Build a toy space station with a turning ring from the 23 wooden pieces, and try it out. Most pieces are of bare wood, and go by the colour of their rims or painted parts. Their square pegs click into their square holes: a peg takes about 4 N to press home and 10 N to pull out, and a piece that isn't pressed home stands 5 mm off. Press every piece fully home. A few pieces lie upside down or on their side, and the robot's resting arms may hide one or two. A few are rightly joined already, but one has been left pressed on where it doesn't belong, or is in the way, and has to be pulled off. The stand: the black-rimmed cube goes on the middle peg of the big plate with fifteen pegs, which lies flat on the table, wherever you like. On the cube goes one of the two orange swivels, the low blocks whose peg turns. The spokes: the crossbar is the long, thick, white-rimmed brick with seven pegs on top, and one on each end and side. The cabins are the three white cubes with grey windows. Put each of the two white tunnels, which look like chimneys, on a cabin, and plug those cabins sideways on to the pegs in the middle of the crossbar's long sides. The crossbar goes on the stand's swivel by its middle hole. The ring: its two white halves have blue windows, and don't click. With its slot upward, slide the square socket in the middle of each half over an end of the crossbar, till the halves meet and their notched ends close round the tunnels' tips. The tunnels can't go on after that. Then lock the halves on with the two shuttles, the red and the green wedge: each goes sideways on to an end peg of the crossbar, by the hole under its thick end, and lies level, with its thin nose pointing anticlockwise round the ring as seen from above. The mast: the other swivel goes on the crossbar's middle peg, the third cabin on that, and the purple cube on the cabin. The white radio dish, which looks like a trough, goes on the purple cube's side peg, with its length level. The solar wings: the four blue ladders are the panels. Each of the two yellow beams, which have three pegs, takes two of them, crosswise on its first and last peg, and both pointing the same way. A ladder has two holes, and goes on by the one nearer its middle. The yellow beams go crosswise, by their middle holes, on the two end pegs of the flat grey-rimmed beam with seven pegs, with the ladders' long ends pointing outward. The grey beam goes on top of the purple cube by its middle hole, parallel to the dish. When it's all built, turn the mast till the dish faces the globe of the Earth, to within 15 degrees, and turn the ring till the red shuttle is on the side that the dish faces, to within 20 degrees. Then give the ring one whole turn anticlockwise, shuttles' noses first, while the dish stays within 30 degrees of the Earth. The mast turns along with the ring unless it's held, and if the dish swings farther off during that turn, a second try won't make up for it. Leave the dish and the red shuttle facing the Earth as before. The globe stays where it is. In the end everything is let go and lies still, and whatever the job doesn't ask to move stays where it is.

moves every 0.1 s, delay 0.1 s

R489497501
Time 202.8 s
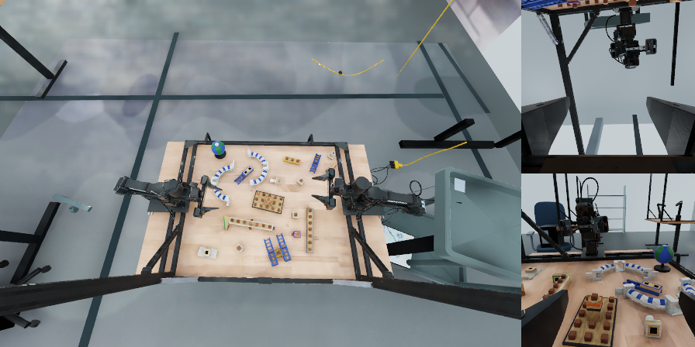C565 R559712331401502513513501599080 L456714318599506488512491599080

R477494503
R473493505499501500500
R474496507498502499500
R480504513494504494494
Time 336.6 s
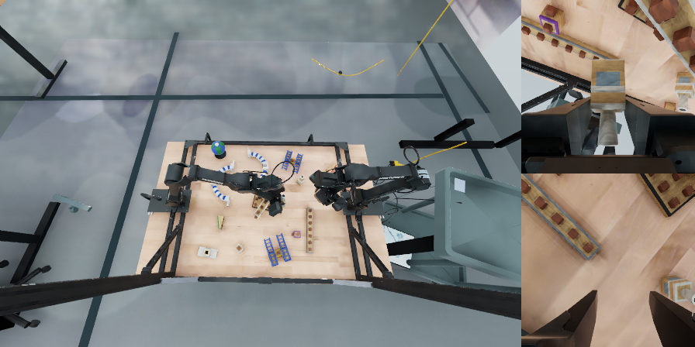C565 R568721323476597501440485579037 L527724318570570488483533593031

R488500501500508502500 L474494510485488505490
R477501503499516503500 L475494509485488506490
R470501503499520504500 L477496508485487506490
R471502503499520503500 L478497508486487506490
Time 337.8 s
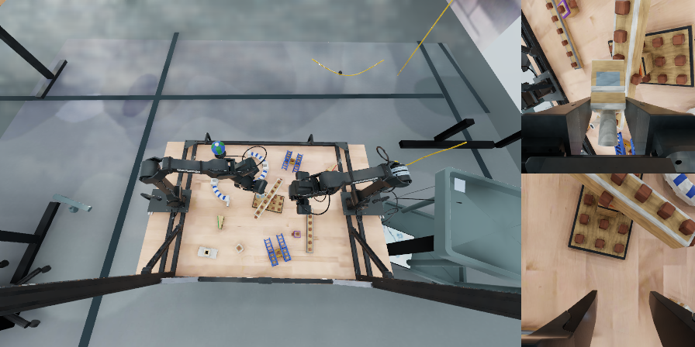C565 R539724324466593516506485599037 L501720327562576481433564538031

R472508498496519507500 L487505503486487506490
R473508497496519508500 L487504503486487506490
R473509496496519508500 L488505504486487506490
R474509496496518507500 L489505504486487506490
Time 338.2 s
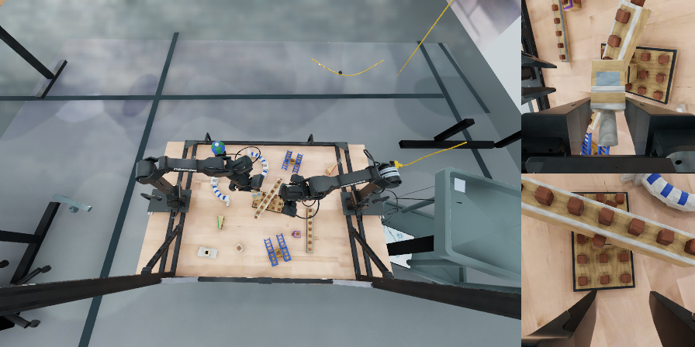C565 R528728324462590521533491594037 L496722329560577478423563512031

R474509496496518508500 L490506503486486506490
R475510495496518509500 L491505502486486506490
R485507497497511505500 L492507503487487507490
R495503499499504502500 L493507503487487507490
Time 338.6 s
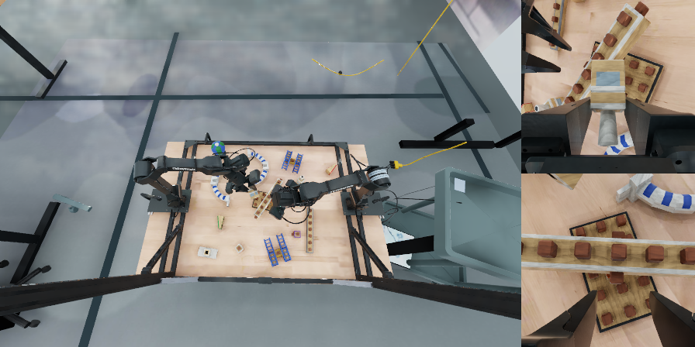C565 R519731322458587527555500584037 L493724330558578475418556485031

L494507503487487506490
L495509503486486506490
L496509504487486506490
L498509504487487507490
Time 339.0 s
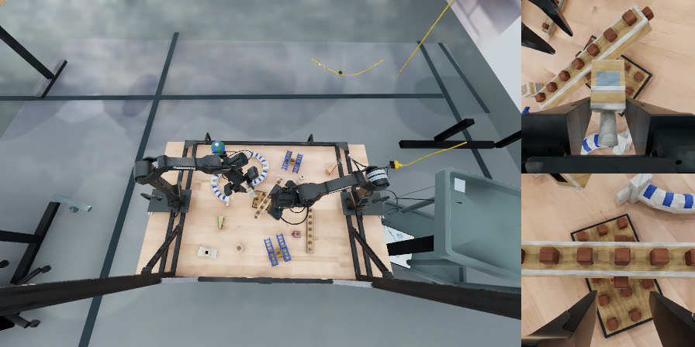C565 R518732322458586527556501583037 L490727331556578472419544461031

L499509504487487507490
L500509504487486507490
L501511504487486507490
L503513504487487507490
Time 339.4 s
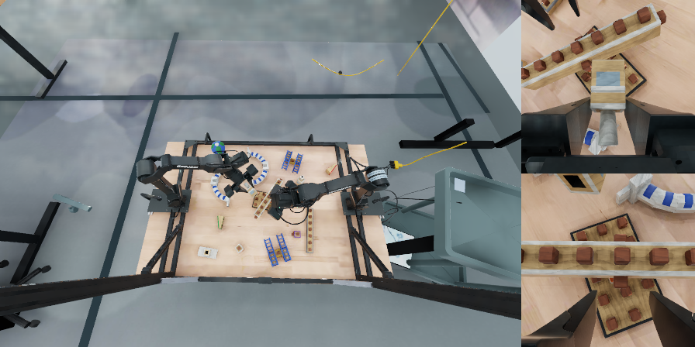C565 R518732322458586527556501583037 L490731333555578469426528439031

L505514505486487507490
L507515505487487507490
L505510503492492504490
L505508503496495502490
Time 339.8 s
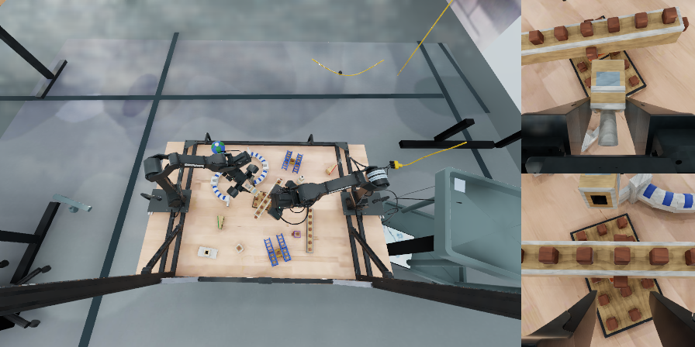C565 R518732322458586527556501583037 L492736335553577466437509423031

L505508503497496502490
L506508503496496502490
L505507502496497502490
L504505502498498501490
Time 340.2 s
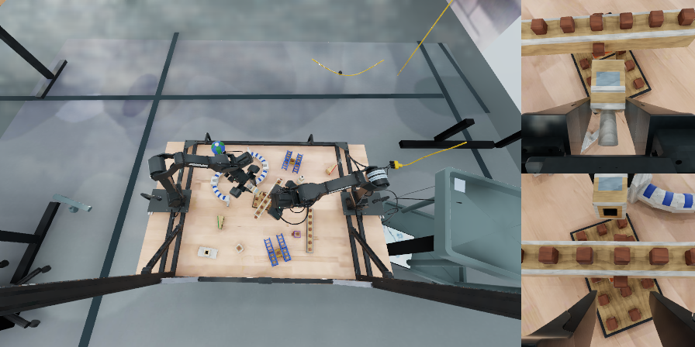C565 R518732322458586527556501583037 L494740336553577465441504419031

L504504502498498501490
L504503501498498501490
L503504502498498501490
L503504501498498501490
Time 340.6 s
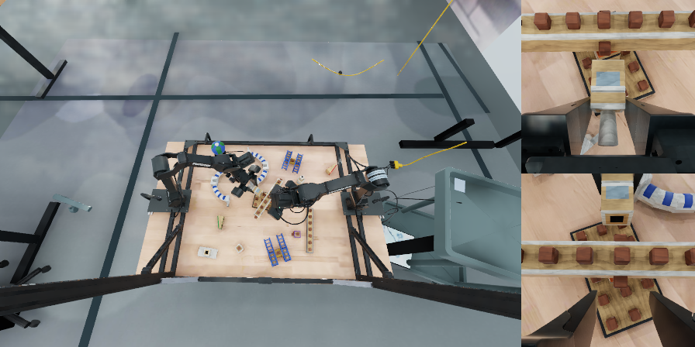C565 R518732322458586527556501583037 L495741337553577464443501418031

L503503501
L502501501
hold
hold
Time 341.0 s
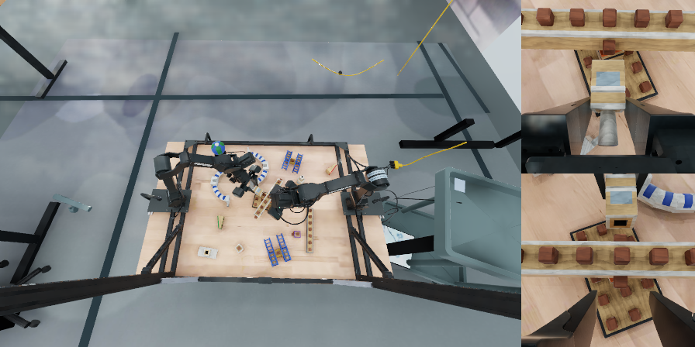C565 R518732322458586527556501583037 L496742337553577464445499417031

hold
R499508501
R497514502
R497515502
R497511501
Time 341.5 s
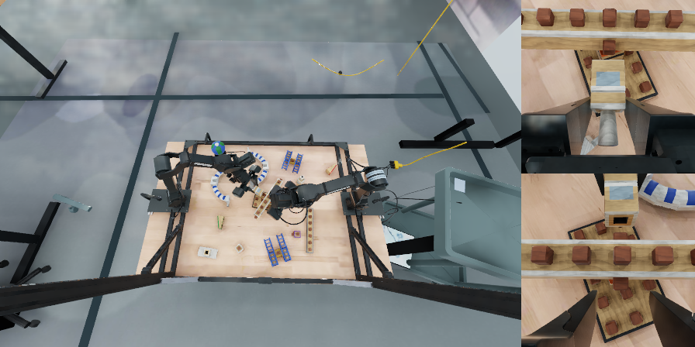C565 R518735323458586528556501583037 L496742337553577464445499417031

R497510501
R498509501
R499508501
R499505501
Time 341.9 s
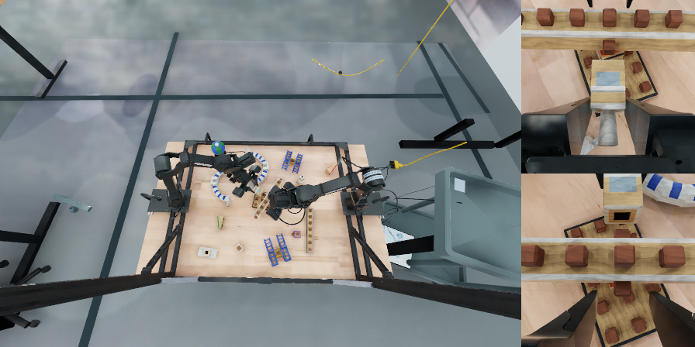C565 R517739323458586528556501583037 L496742337553577464445499417031

R499505500
R498504500
R499504500
R499504501
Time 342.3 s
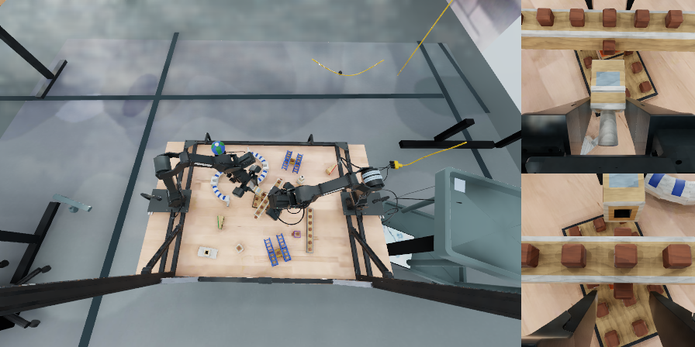C565 R517741323458586528556501583037 L496742337553577464445499417031

R500504501
R499502500
hold
R500500500500501500463
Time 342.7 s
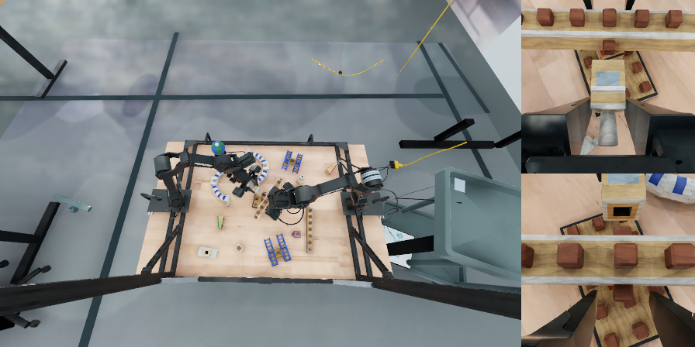C565 R516742324458586528556501583037 L496742337553577464445499417031

R500500500500501500463
R500500500500500500476
R499500500500500500488
R500500501500500500488
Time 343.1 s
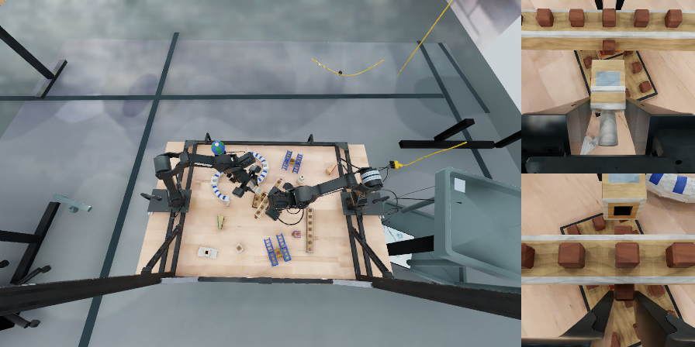C565 R516742324458586528556501583013 L496742337553577464445499417031

R500500500500500500488
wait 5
L502500498
L503499498
L504499497
L504499497
L504500497
L503500499
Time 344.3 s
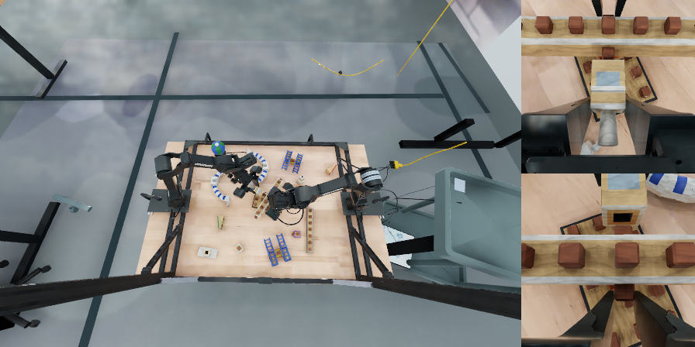C565 R516742324458586528556501583013 L497742336553577464445499417031

L503500499
L503500498
L503500498
L502502499
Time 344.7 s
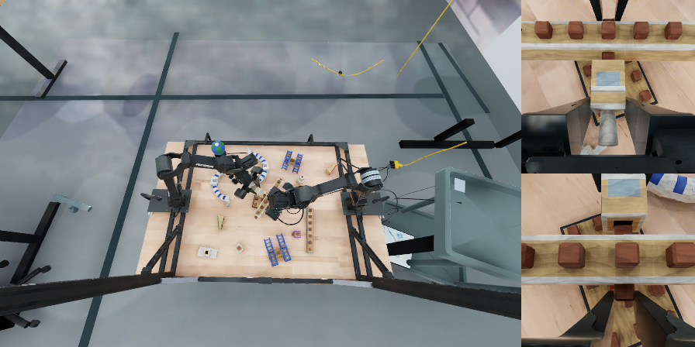C565 R516742324458586528556501583013 L499742335553577464444499417031

L501501499
L500499498
L500499498
L501497499
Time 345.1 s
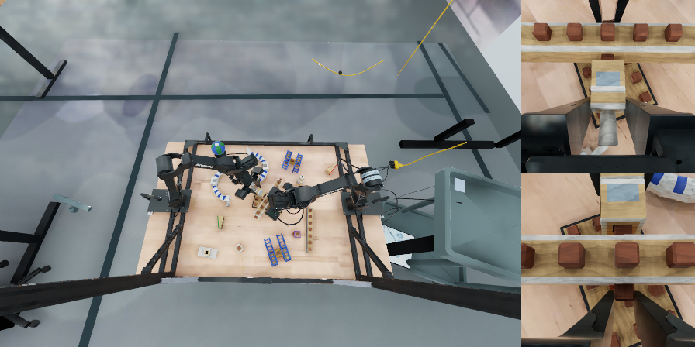C565 R516742323458586528556501583013 L499742335553577464445499417031

L501498499
L502497500
L502498501
L503498501
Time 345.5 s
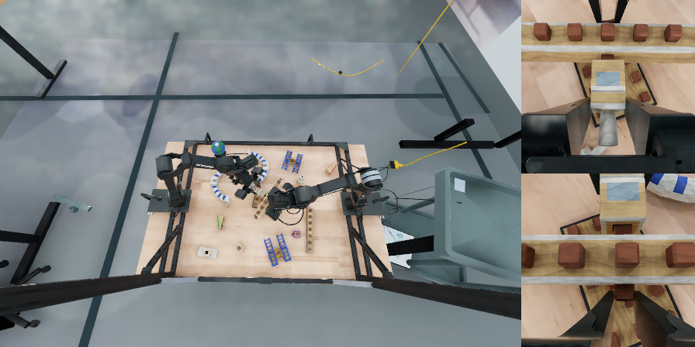C565 R516742323458587528556501583013 L499742334552577464445499417031

L503500501
L503500500
L503499498
L504498497
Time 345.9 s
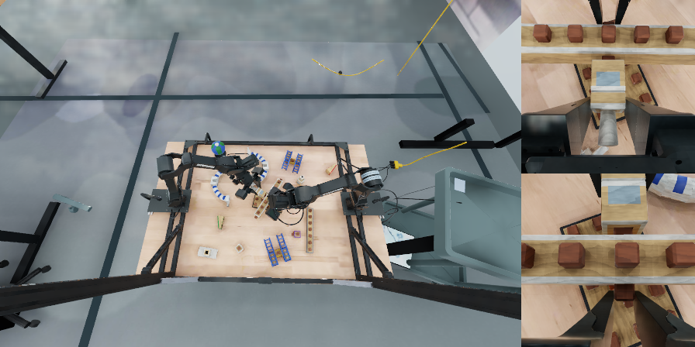C565 R516742323458587528556501583013 L500742334552577464445499417031

L504498498
L504498498
L504498497500501499490
L504498497
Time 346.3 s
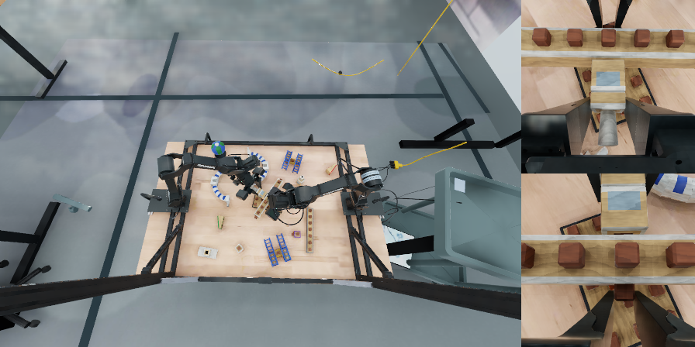C565 R516742323458587528556501583013 L501742334552577464445499417031

L504498497
L505497497
L504497497
L504497496499501499490
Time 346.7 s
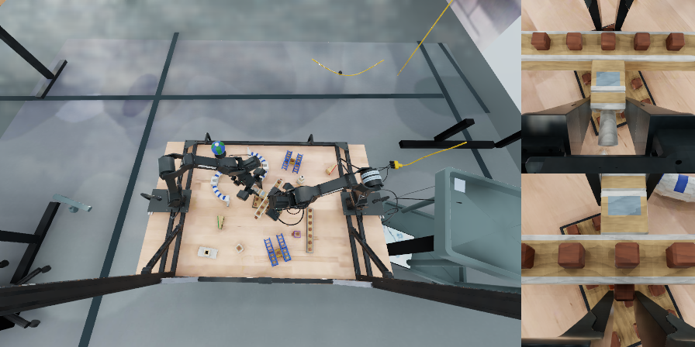C565 R517742323458587527556501583013 L501742333552577464444499417031

L505497496
L505496496
L500500500500500500490
R498500502
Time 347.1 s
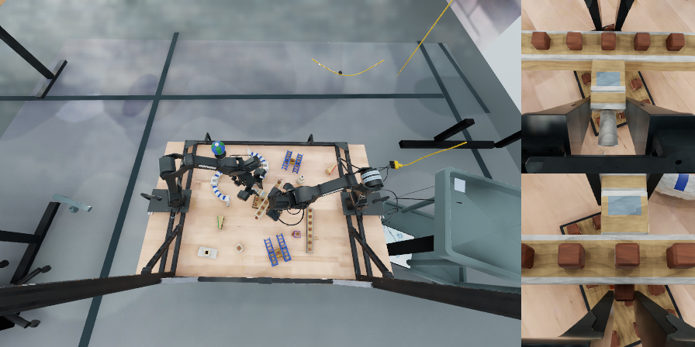C565 R517742323459587527556501583013 L502742333552578464445498417031

R498500502 L501499499
R499499501 L501499499
L502499499
L500499501
R498500501 L498500502
R500500499500500500507 L498500501
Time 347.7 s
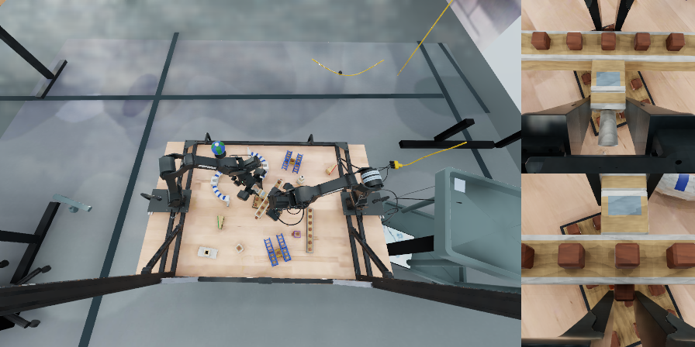C565 R517742323459587527556501583013 L502742333552577463445498417031

R501500497499499500500
R501500497499499500525
R501500499500499500524
R501500500500500500516
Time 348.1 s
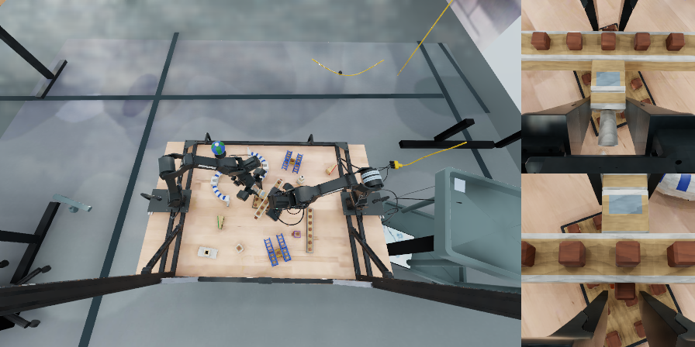C565 R517742323458587526556502583028 L501742333552577463444498417031

hold
hold
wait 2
R503490499
R505480497
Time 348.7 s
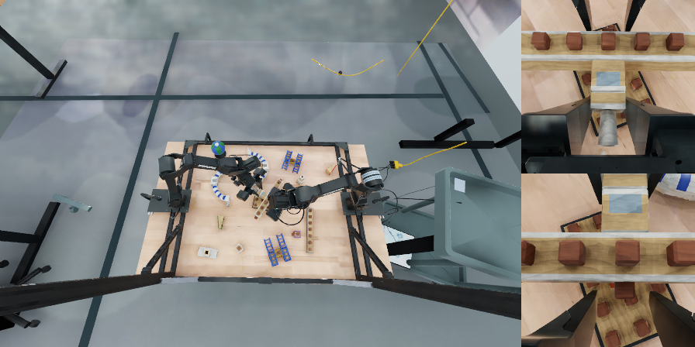C565 R517742323458587526555501583037 L501742333552577463444498417031

R505474496
R505474496
R515479506500501497500
R524483515499502494500
